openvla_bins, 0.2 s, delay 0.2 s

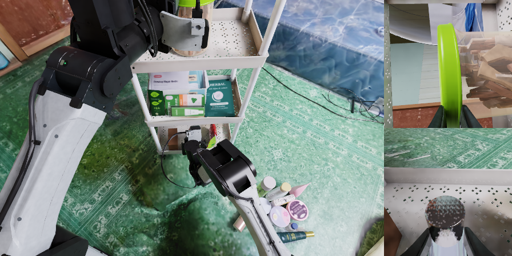R -2 33 916, -12 -61 78, 99 -11 7, 27. L -35 -242 393, 41 -72 56, -4 60 80, 14. Camera 900, -1 -52 -85

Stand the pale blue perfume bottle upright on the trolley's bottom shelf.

128 128 128 129 128 128 143 128 128 128 128 128 128 162
